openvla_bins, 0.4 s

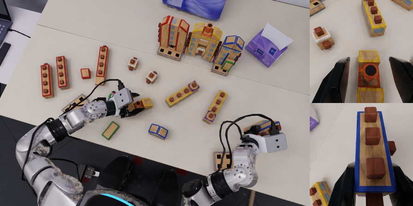R 337 94 771, 57 -27 78, 27 95 14, 31. L -54 -3 825, 81 -16 57, 36 89 -27, 48. Camera 857, 0 -29 -96

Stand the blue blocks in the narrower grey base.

135 147 118 143 102 178 0 128 128 128 128 128 128 152
